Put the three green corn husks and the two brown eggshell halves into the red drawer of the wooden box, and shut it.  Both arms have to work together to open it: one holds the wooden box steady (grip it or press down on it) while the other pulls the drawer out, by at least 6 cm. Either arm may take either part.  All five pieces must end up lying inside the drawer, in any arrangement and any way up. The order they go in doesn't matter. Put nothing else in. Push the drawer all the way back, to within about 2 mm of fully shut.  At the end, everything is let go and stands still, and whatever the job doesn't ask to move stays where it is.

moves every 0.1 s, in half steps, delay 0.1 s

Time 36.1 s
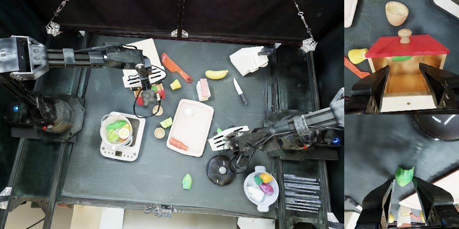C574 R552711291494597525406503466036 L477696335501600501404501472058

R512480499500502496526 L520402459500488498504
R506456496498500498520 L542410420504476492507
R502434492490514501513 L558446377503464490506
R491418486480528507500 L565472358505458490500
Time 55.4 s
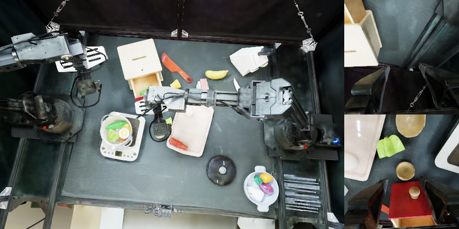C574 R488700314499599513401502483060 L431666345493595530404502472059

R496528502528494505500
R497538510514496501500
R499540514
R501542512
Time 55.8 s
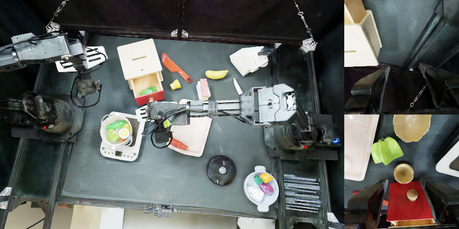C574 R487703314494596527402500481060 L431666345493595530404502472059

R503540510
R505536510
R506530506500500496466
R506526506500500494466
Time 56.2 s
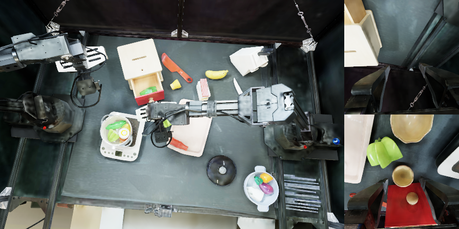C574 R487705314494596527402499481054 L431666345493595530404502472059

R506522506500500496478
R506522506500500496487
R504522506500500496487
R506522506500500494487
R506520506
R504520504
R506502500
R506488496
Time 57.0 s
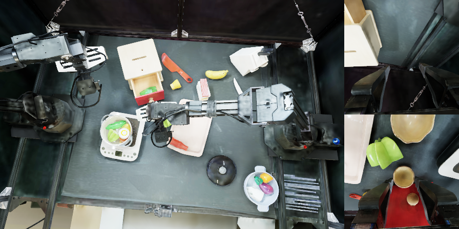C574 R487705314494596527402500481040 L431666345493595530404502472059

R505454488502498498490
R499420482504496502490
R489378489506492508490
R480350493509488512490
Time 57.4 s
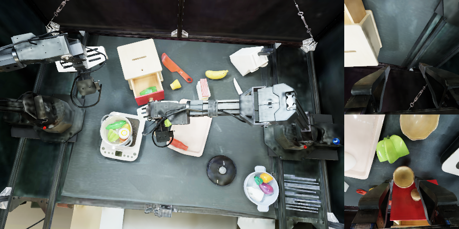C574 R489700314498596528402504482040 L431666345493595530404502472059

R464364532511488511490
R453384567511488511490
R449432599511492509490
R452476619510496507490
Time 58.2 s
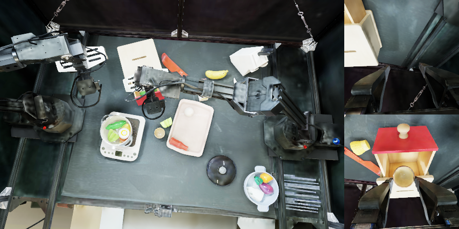C574 R478680337489593536403499474040 L431666345493595530404502472059

R492494498
R494494496
R494494496
R494494496
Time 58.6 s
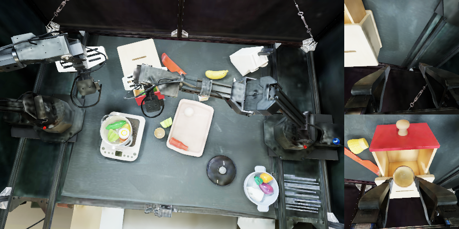C574 R477680338489593536404499474040 L431666345493595530404502472059

R494496498
R496498496
R498498496
hold
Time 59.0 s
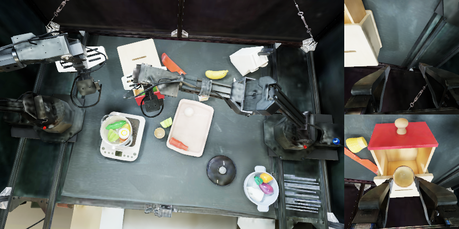C574 R476680338488593536404498473040 L431666345493595530404502472059

hold
hold
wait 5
R498526504
R497552510500500498490
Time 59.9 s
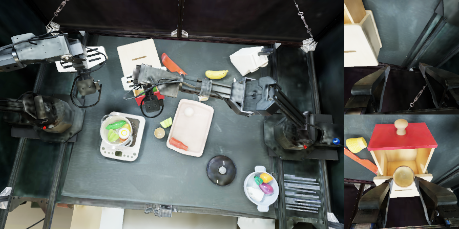C574 R476680337488593536404498473040 L431666345492595530404502472059

R497576512498500496490
R501592518498502492490
R505584520498504492490
R507570520498506494490
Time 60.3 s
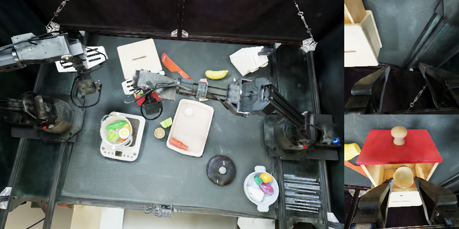C574 R474690338488593535404499470040 L431666345492595530404502472059

R507546516500506496490
R507534514
R509522512500504496514
R509514510500504498509
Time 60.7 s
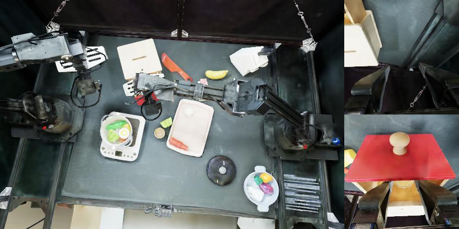C574 R474696339490593535404500471041 L431666345492595530404502472059

R509514510500504498506
R506514508
R508512508
R506508506
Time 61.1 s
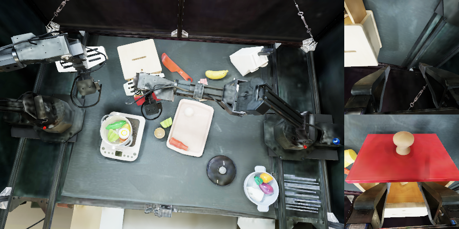C574 R475697340491593535404501472048 L431666345492595530404502472059

R504506504
R502504504
R504484496
R505460488
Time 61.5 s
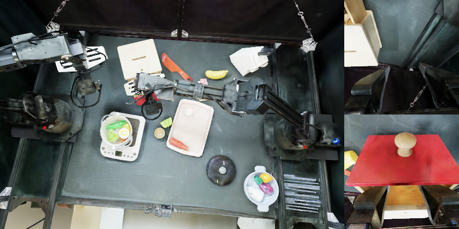C574 R475698340491593535404501473048 L431666345492595530404502472059

R509428476
R506396466
R507386434489526513514
R511396405477552521514
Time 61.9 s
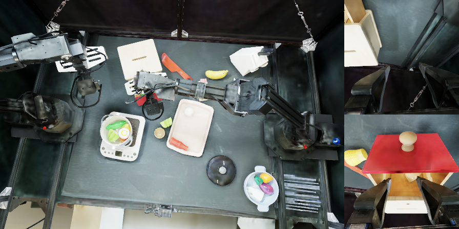C574 R478691337495594534403503477051 L431666345492595530404502472059

R514432389467572520509
R516460389463578514500
R519484397462584508500
R519502403464586502500
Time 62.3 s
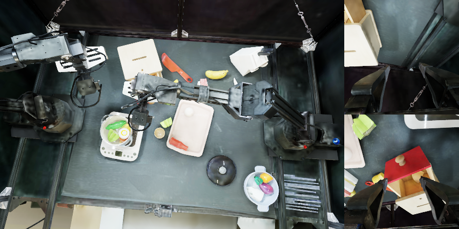C574 R482684321500598518403495525062 L431666345492595530404502472059

R517516403466588498500
R517528401468586492500
R521544395469580488500
R522558393471576483500
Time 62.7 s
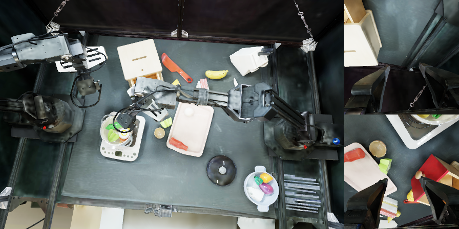C574 R485687306506600497433506574062 L431666345492595530404502472059

R517552411481548489500
R512540431490520497500
R504512460496504502500
R497490476498498506500
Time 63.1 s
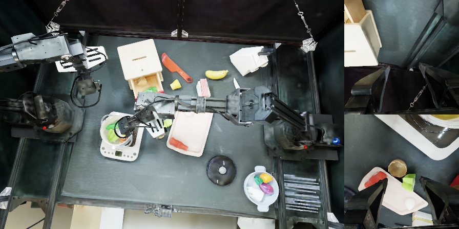C574 R489699294512598486458518589062 L431666345492595530404502472059

R495478486498498506500
R495476490498498506500
R495476488498498506500
R496476492
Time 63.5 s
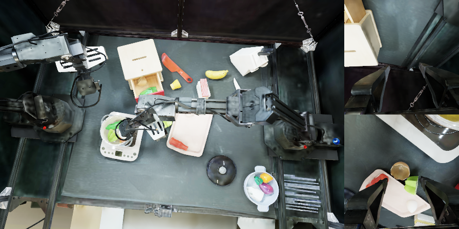C574 R489700293512598485458518589062 L431666345492595530404502472059

R496482492
R498490492
R500496494
R500498496
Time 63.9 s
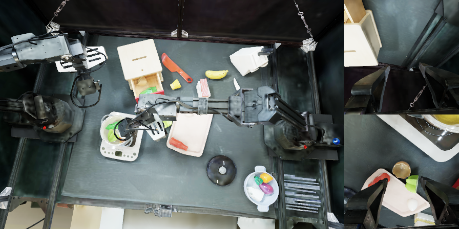C574 R489698292510598485458518589062 L431666345492595530404502472059

hold
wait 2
R500518494
R499536490
R501544488
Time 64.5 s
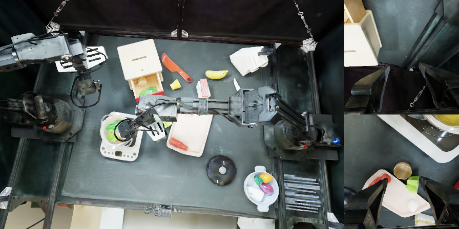C574 R489699291509598485457517589062 L431666345492595530404502472059

R503546490
R506542494
R504538498
R504530500
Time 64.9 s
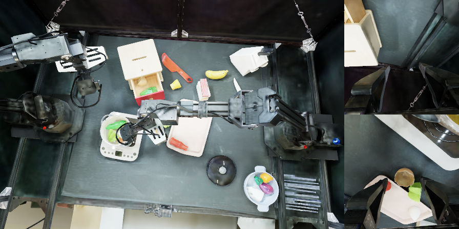C574 R489704289508599485457517589062 L431666345492595530404502472059

R504524500
R504522500500500496464
R506522500500500494464
R504520500500500496476
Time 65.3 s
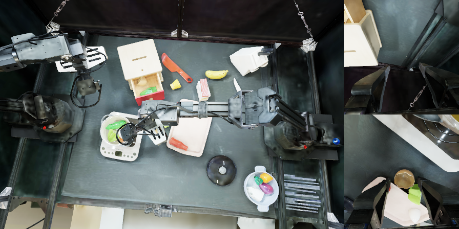C574 R489705289508599485457517589040 L431666345492595530404502472059

R504518500500500496495
R504520500
R504518500
R502510500
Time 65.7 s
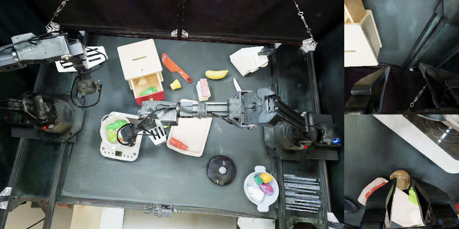C574 R489706289509598485457517589026 L431666345492595530404502472059

R502506498
hold
R498484504
R498468504
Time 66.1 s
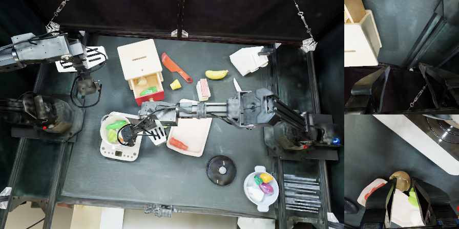C574 R489707289509598485458518589026 L431666345492595530404502472059

R488438531503474510500
R479416555505450520500
R472408576509426528500
R469402592512418533500
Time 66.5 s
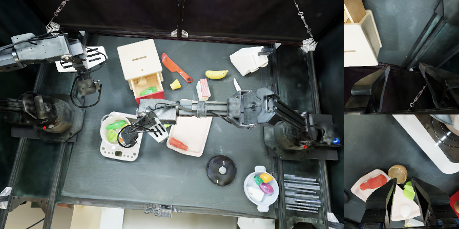C574 R489701293509599487438516576026 L431666345492595530404502472059

R469410596516414533500
R471418594518414531500
R471422594520414529500
R471424598523414527500
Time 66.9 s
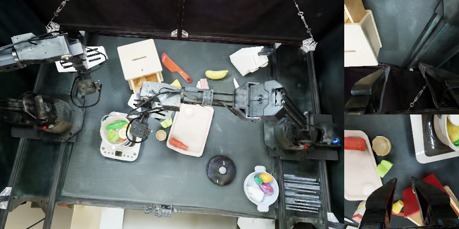C574 R484691307499600496405500530026 L431666345492595530404502472059

R470426608525420525500
R468428616525424523500
R475446599517454517500
R482468583509482510500
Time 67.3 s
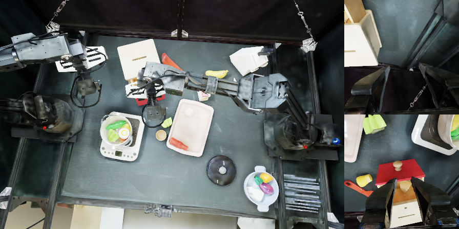C574 R479681325485599504404486474026 L431666345492595530404502472059

R491492549504496504500
R495496524
R497492510
R496492508
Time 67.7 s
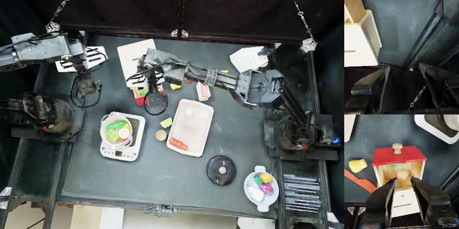C574 R478681330484599505405486472026 L431666345492595530404502472059

R498492508
R499490510
R498492508
R500494504
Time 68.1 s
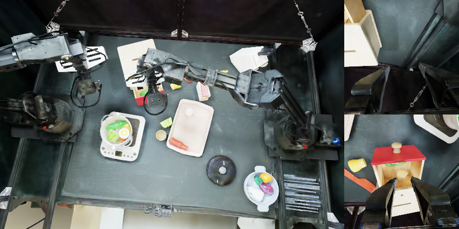C574 R477680330483598505405485472026 L431666345492595530404502472059

R500498504
hold
R502502504
hold
hold
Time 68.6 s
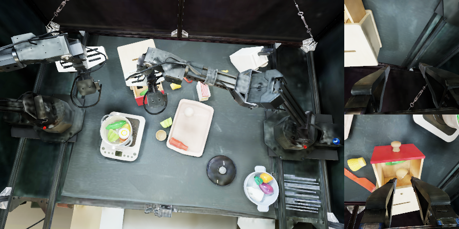C574 R477680331483598506405485472026 L431666345492595530404502472059

hold
hold
hold
R524490497498500498536
R546480494498500498536
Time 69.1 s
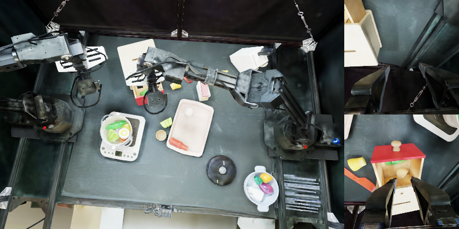C574 R478680331483598506405486472032 L431666345492595530404502472059

R584460492498500498524 L517498481500492494495
R612446490500500496505 L536496462499484490495
R630450487498500494500 L566504428497464478500
R637456487498500492500 L589512409494448468500
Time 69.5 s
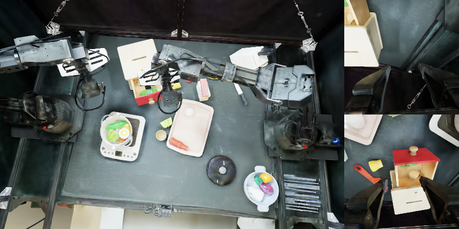C574 R492676330487599504405489472062 L434667341494595529407505463056

R635466487498500492500 L603526396492434460500
R631474485498500492500 L607536394488426457500
R605482486 L605542396483420453500
R584488490 L601544401482416453500
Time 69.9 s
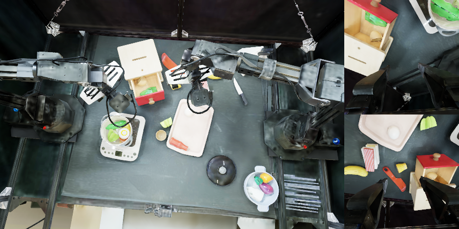C574 R515669328491600503404493472062 L451673323504597523435520427056

R548496493 L601548403478416455500
R522500495 L601552401474416455500
R508504496 L603558400472422459500
R504504496 L605560400472428461500
